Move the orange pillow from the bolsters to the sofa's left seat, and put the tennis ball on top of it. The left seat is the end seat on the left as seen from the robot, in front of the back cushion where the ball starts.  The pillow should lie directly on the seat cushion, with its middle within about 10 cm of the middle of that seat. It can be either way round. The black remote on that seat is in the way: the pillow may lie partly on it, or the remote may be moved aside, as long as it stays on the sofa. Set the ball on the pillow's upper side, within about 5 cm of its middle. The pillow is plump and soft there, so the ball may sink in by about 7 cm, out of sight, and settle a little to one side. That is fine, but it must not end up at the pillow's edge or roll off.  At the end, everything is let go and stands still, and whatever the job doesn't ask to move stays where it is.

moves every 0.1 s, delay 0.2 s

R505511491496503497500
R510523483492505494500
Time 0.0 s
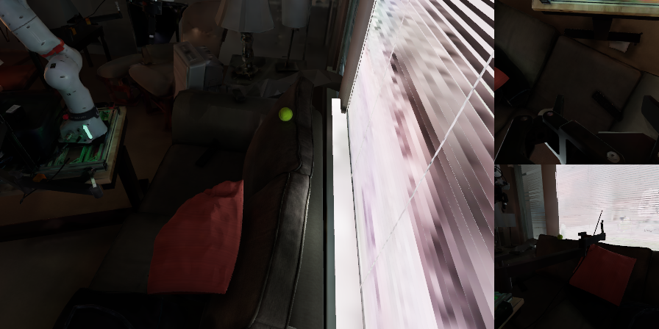C543 R400626572481596478474517595089e300559552

R514532475489508491500
R515538471487509490500
R515539469487510489500
R514538469486510489500
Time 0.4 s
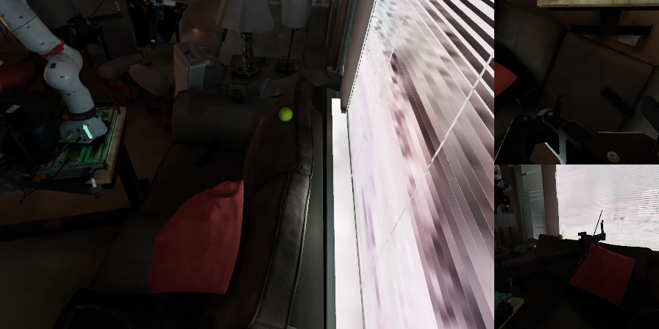C543 R403631568484595473480524595089e300559552

R514537469486510488500
R514537470486510488500
R515536470486509488500
R515536470486509488500
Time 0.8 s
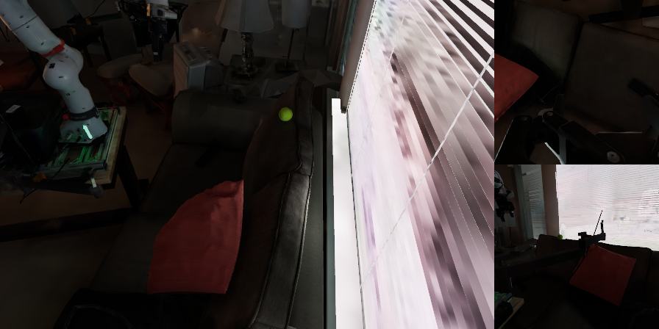C543 R407643559491592462492538592089e300559553

R516536470486510488500
R516536470487510489500
R516537471487510489500
R517537471487509489500
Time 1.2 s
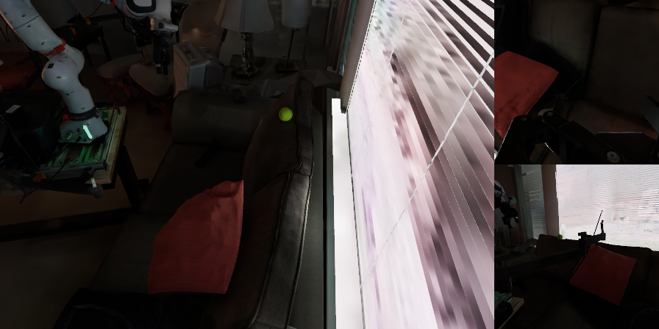C543 R412654551497587450505550586089e304559555

R517537471487509489500
R517537472487509489500
R517537472487510488500
R518537472487509488500
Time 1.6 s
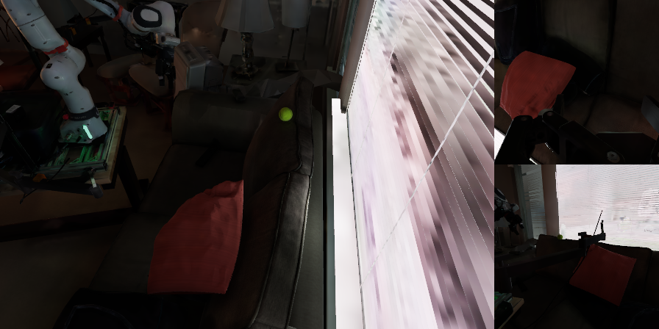C543 R416665542500579439518560578089e312559556

R518538473487509489500
R519538473487509489500
R520538474488509489500
R522538474488510488500
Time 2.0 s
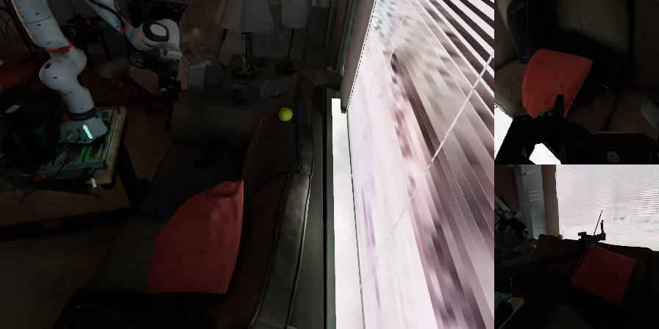C543 R420676533502570429532567567089e324560556

R524537473488510489500
R523536472487510489500
R524536470486511489500
R524536469486511489500
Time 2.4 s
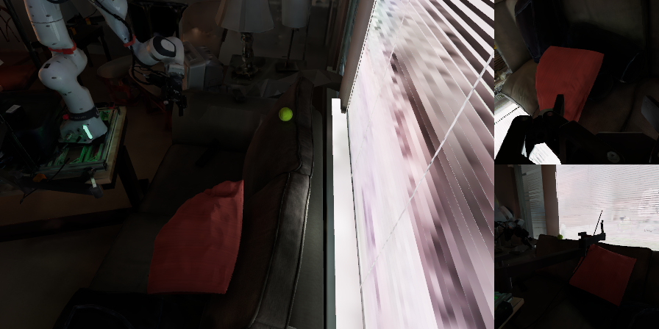C543 R424687525503561421545570556089e338563555

R524536469486511489500
R524537470486510489500
R524537470485510489500
R524536472485510489500
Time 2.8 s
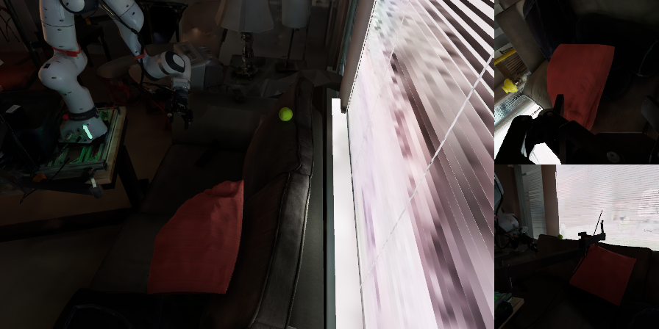C543 R428698517501551414557570542089e354571553

R524536472484510489500
R525536472484510489500
R525535472484509489500
R525536472484509489500
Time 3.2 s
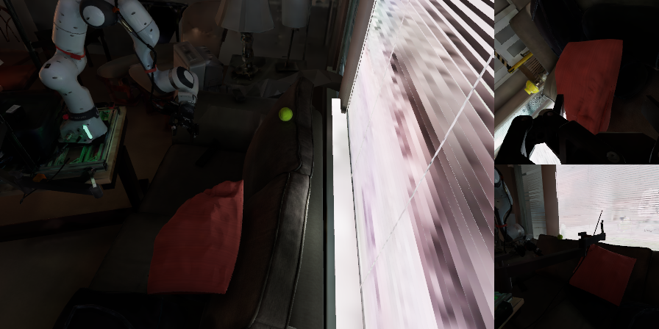C543 R432709508496541409568568528089e369583552

R525536471483509489500
R524536472483509489500
R524536470484508490500
R523536469485507491500
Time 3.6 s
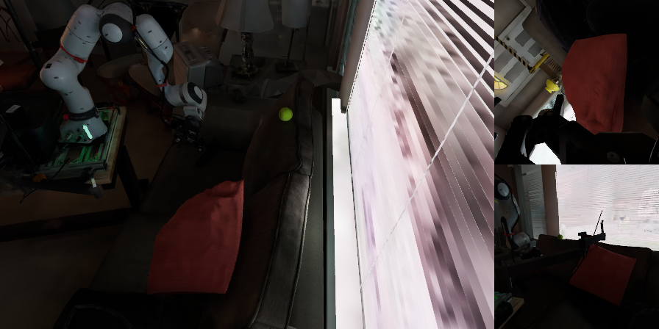C543 R437720500491529405577563512089e381598553

R522535468486507492500
R518525475489505494500
R516523473491503495500
R513523471493502496500
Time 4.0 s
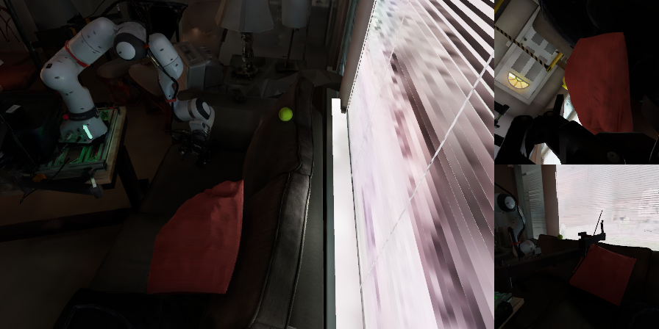C543 R441731491485520403582557499089e388615553

R512523467493502497500
R510520471495502497500
R509520472496501498500
R509518475
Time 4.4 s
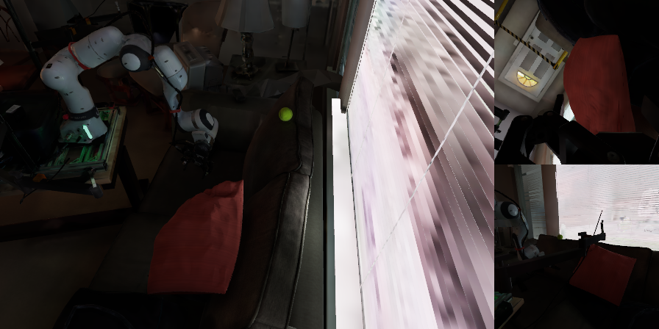C543 R443738483483515403584555494089e391626552

R509516477
R508515479
R507513482
R507511485
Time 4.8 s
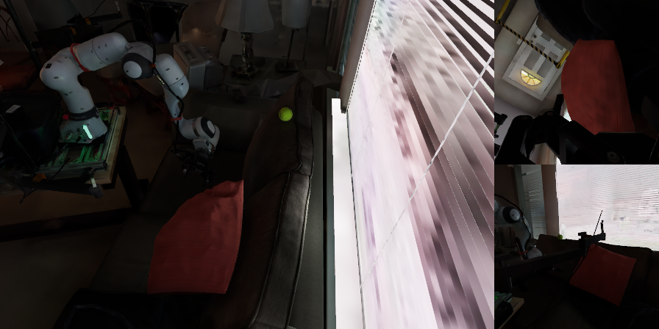C543 R443743476482512402584554491089e392633550

R507509487
R507508488
R506508488
R506508487
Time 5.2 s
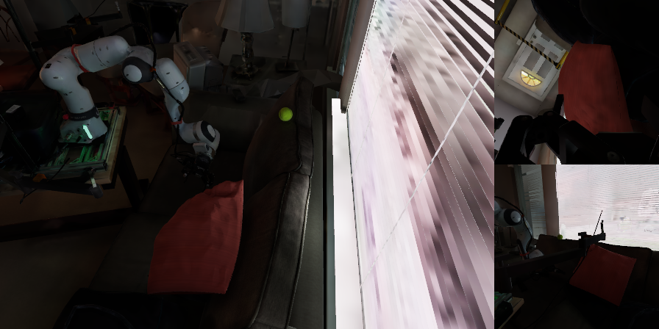C543 R444746473482512402584553491089e393636548

R506507489
R505505491
R505503494
R505502495
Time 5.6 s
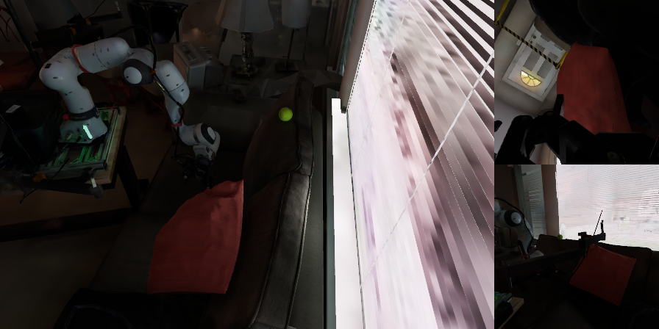C543 R444747471482512402584553491089e393638547

R506502496
R505502496
R504502496
R502502497
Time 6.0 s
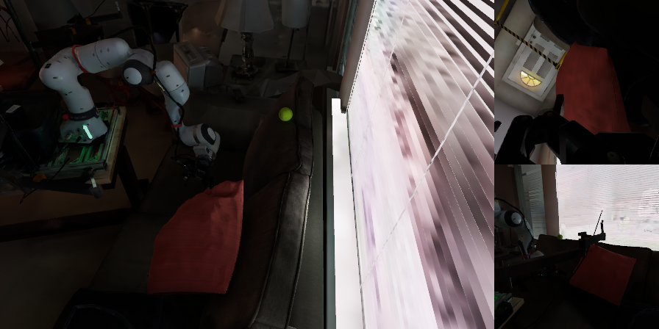C543 R444748470482512402585553491089e393638547

R501501498
hold
hold
hold
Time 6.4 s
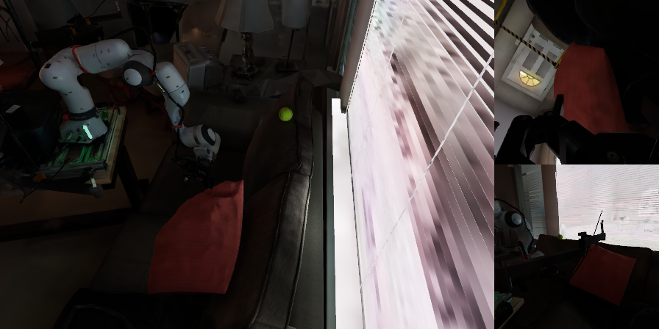C543 R445748469483512402585552491089e393639547

hold
hold
hold
R499501486501499500500
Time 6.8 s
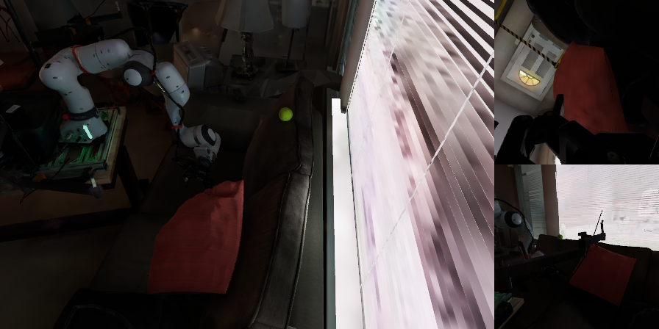C543 R445748469483512402584553492089e393639546

R497503471
R496504466502499500500
R493506459
R492507460
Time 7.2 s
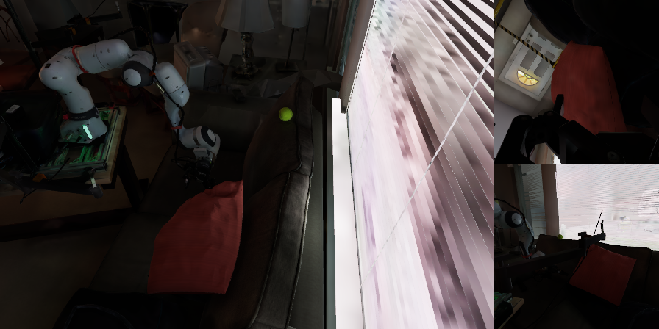C543 R445749465484513402584553493089e393639545

R494505472
R495505476
R497505480
R499504480
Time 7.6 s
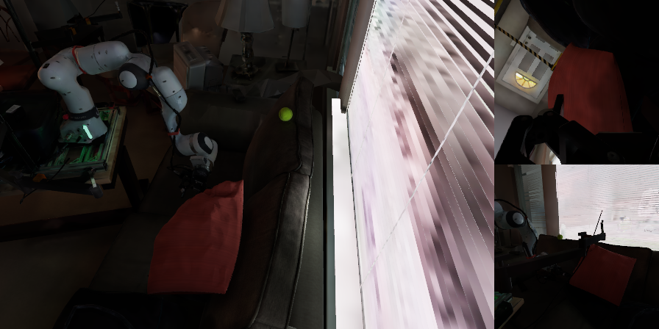C543 R443750454484514402584553493089e392640540

R499504485
R499504486
R499503488
R500503489
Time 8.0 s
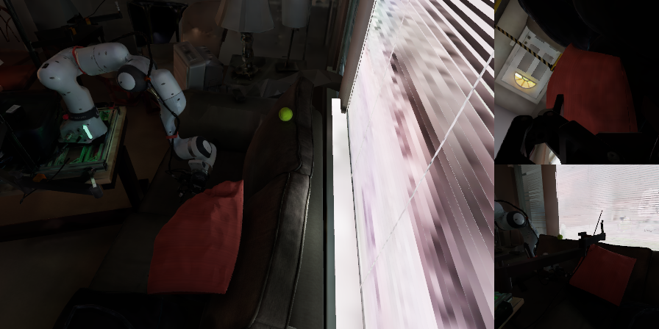C543 R442751448484514402584553494089e392641537

R500503489
R499503489
R499503489
R499503489
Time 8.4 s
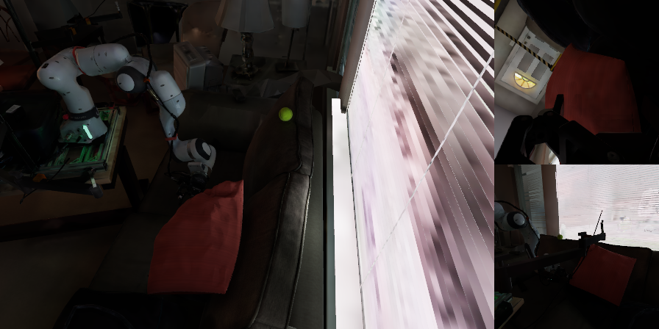C543 R442751445484514402584553494089e391642536

R500503492
R501502494
R502502496
R502502497
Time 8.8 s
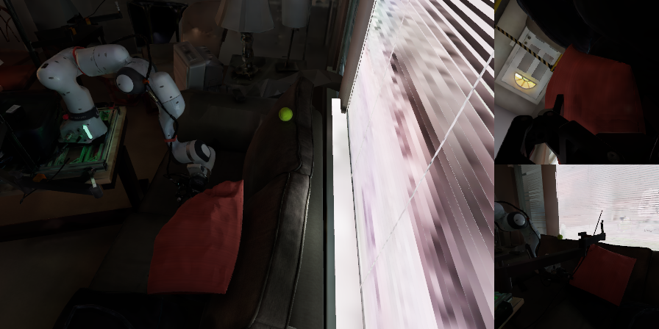C543 R441752443484514402584553493089e391642535

R501502497
R501502497
R501501497
R501501497
R500501498
R500501498501499500460
R500501499501499500460
R500500499500500500460
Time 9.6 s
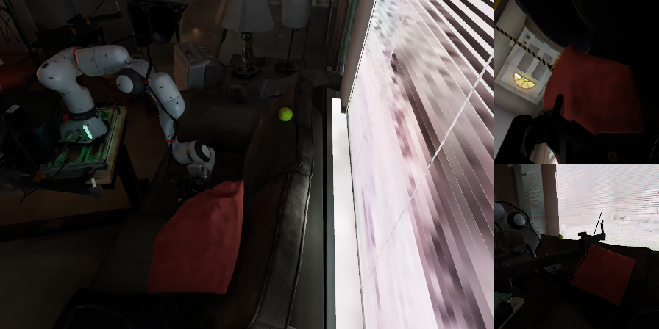C543 R441752442484514402584553494088e391643535

R498499499500500500460
R499499501500500500460
R500499502500500500460
R500499503500500500460
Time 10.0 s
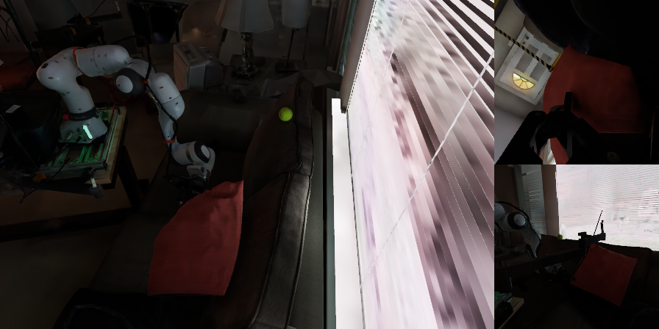C543 R441752441484514402584553494071e391643534

R500499503
R500499502
R500499502
R500499502
R500499502
R500499502
R500499502
R500499502
R500499502
R500499502
R500499502
R500499502
R500499502
R500499502
R500499502
R500499502
R500499502
R498485508496501507490
R496471513493501513490
R499457522493499518490
R501448528495497520490
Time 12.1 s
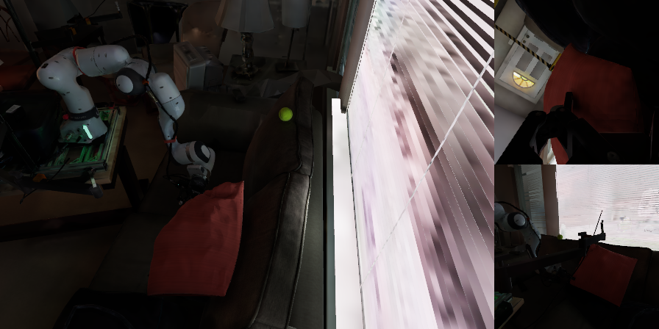C543 R441751442484512402583555494071e391642535

R499441529499495521490
R496435527501494523490
R487434517504494524490
R480434507505494526490
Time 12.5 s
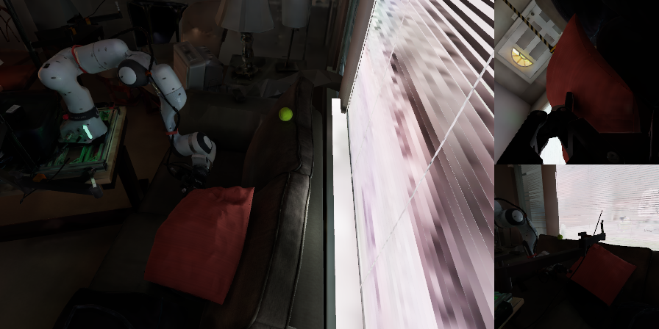C543 R445740451487506401572569495069e392635541

R473437499507495527490
R469439494508496527490
R468440493508497527490
R469441495508496526490
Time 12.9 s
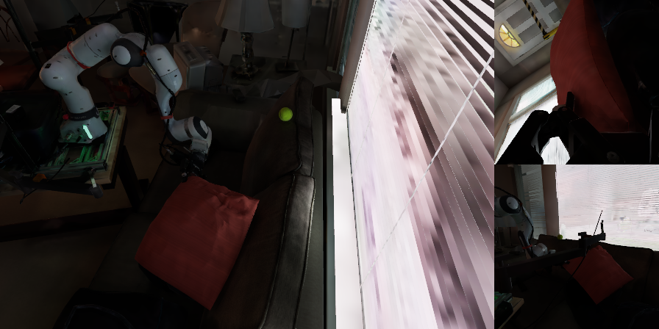C543 R443724456492509401553585503067e389617545

R471440496508496526490
R472437496508496525490
R470430498508497523490
R469423499507497521490
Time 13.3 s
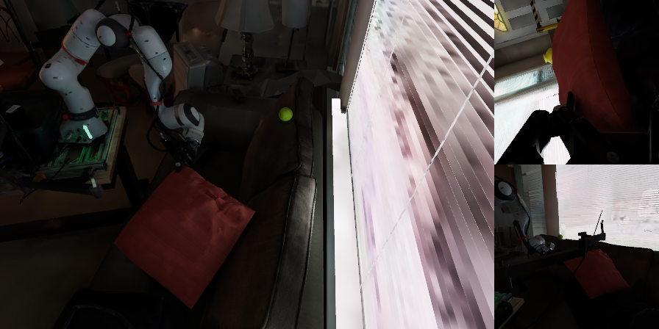C543 R437711457493516401528595513066e381599545

R468417502507499517490
R474435500504500510490
R473434502504502507490
R473433506504503505490
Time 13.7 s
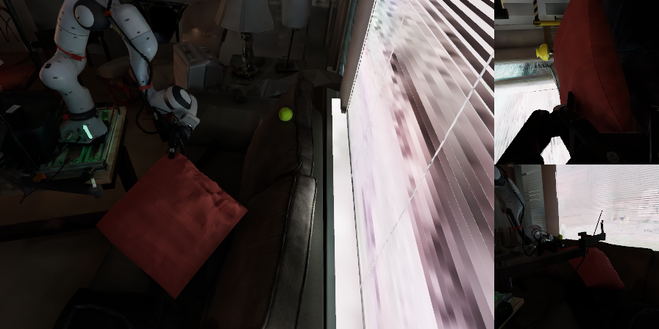C543 R431693459493522403507597521066e369583545

R473426511504505504490
R475418517504505502490
R480433513502505500490
R481432516502505499490
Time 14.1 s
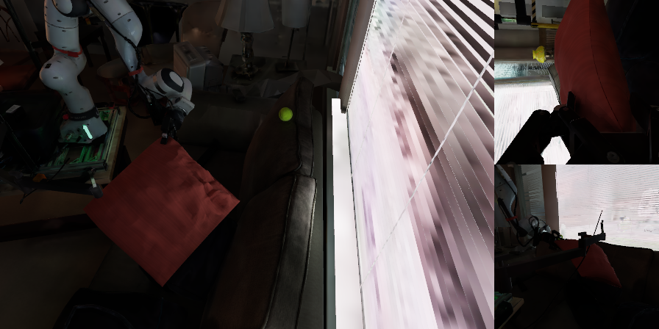C543 R426678462491527404501596527066e355572546

R481431519502505498490
R482424524502506498490
R486438517501505498490
R488455508500504498490
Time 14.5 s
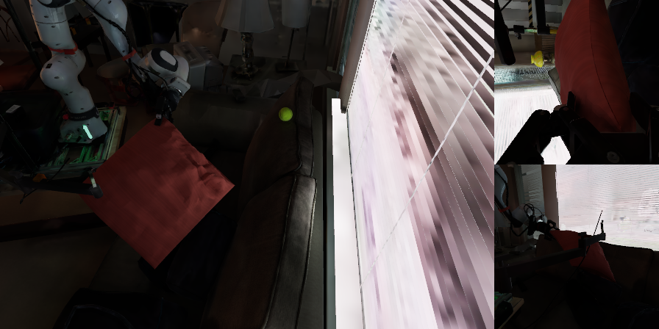C543 R423662469488532406502595532065e340564547

R490473499499503499490
R490484494498504500490
R492487492497504501490
R494486492497504500490
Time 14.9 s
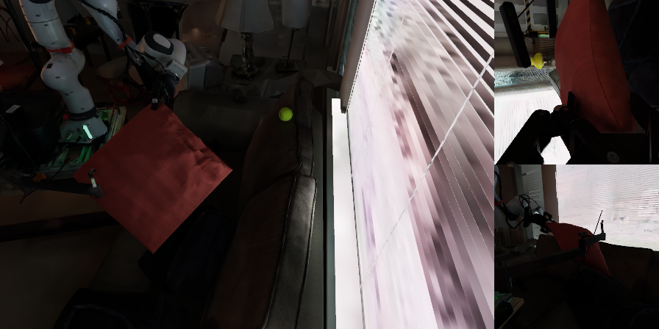C543 R421652474488535407505594534065e331561548

R497487493498503500490
R500489495
R502492496
R502495497
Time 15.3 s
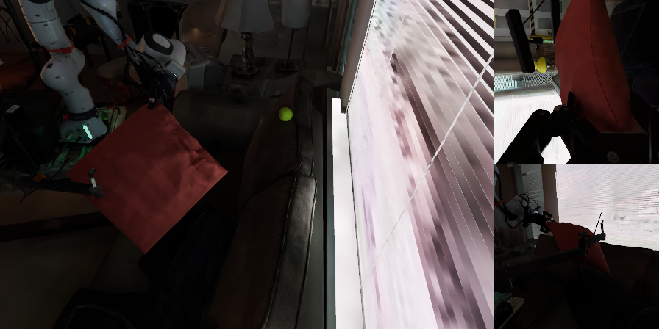C543 R419650473485532407505595532065e330561548

R502498498
hold
hold
R501502500
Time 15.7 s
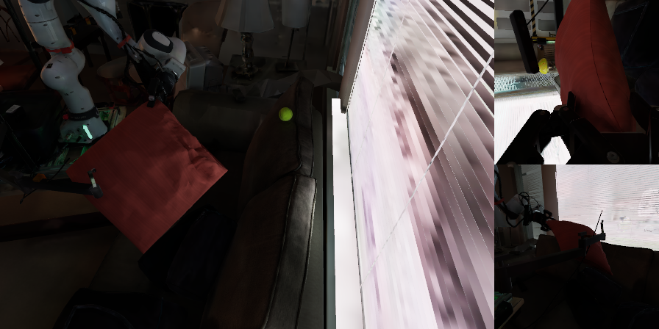C543 R419648472485532407505595532065e330561548

R501502500
R503502515500498500490
R505502530
R507502544500496500490
R505500540499496500490
R505499542499496500490
R503499543499496499490
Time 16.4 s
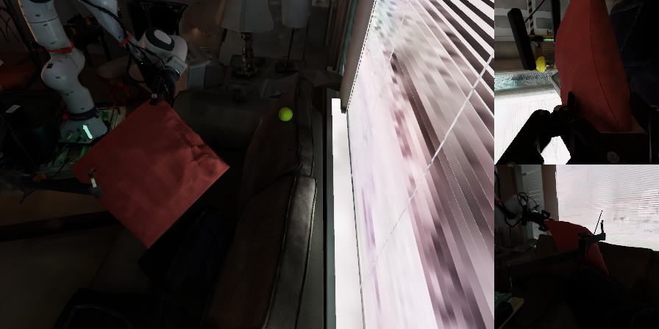C543 R421649479486533407504594533065e330561549

R502499547499497499490
R501498538499497498490
R501498540498497498490
R502498541498497497490
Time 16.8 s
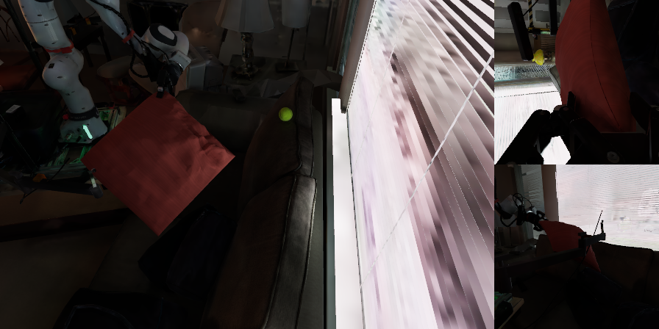C543 R424649491490534406501594534065e330561551

R502498546498497497490
R502498538499498497490
R503498539499498497490
R504498540499498497490
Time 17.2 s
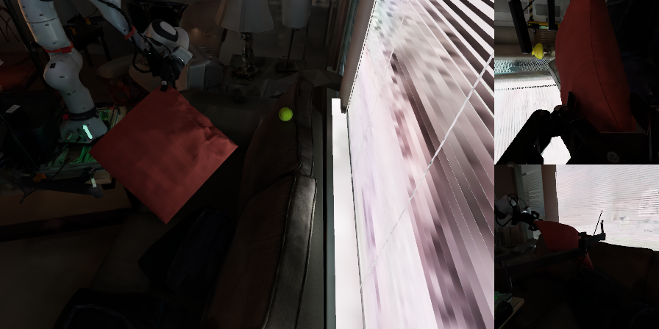C543 R425649503493533406500594533065e330561554

R505498545498497497490
R505499538498498497490
R506501540498498497490
R507502541498498497490
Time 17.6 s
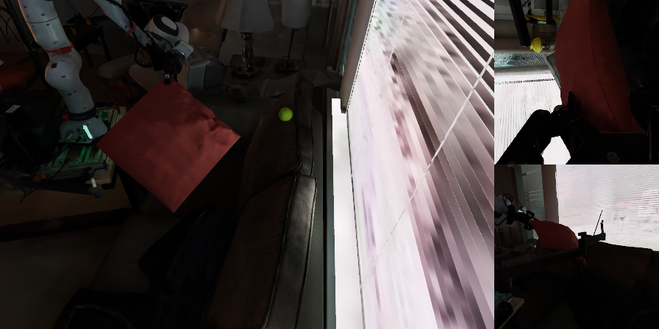C543 R426648515497534406498594534065e329561556

R508503545498498497490
R507503538498499497490
R506505540498498497490
R505507542498497497490
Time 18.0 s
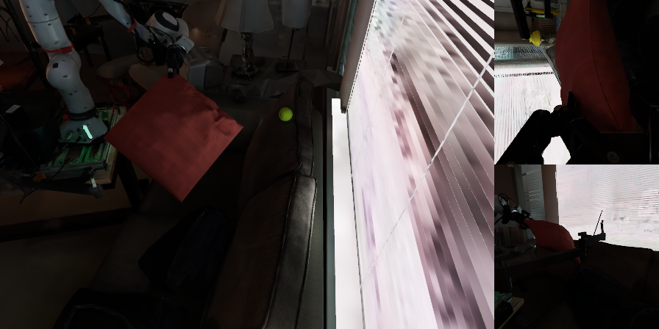C543 R427648527501534406498594534065e330561558

R504508546498495497490
R502507538498496497490
R499509539498494497490
R496512540498492498490
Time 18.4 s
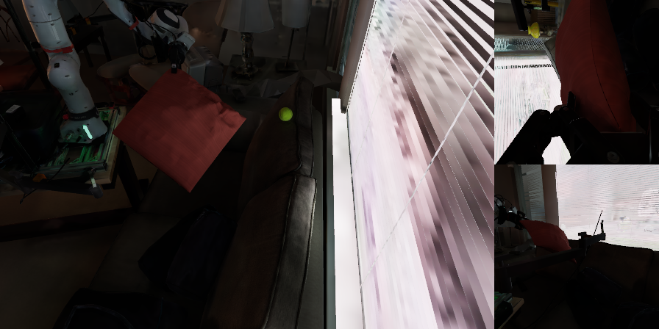C543 R428649539506534406496594534065e332562561

R494515544498490498490
R493513535498492497490
R489518533498490497490
R486522532499488497490
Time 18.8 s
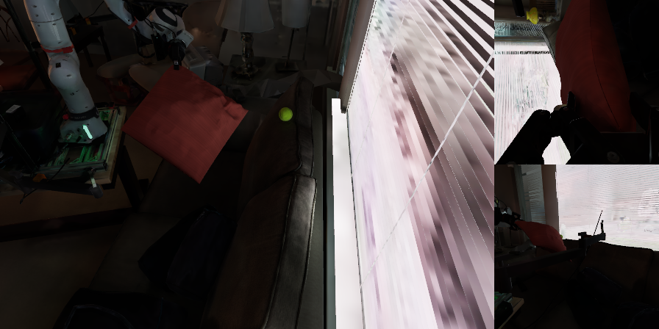C543 R428651551514534407493594533065e332562563

R484526535499486497490
R488523528500488496490
R490528524500488496490
R492533520500488496490
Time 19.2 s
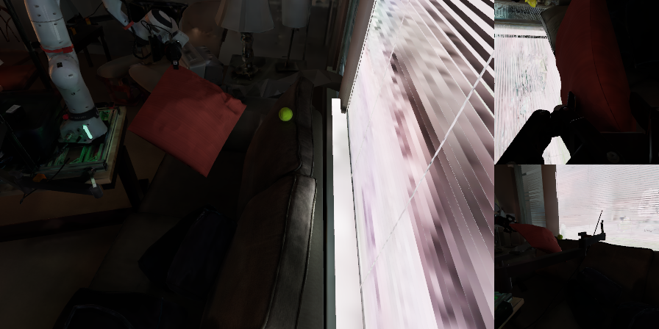C543 R425656561523534409489594532065e332563565

R493541520499488496490
R495534515499491496490
R497538511499493496490
R499542507500495496490
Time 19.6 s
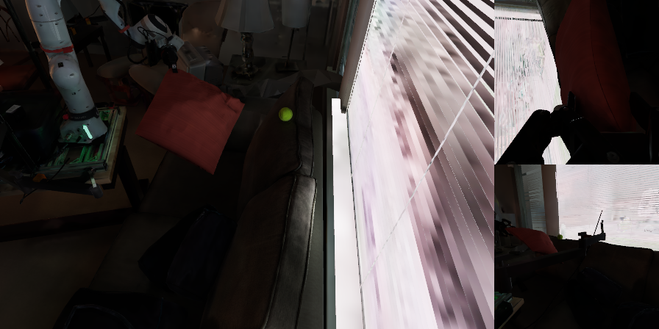C543 R422664568532534412486594531065e332563567

R501549505500496497490
R500554504500496497490
R500557503500497497490
R501557502500498497490
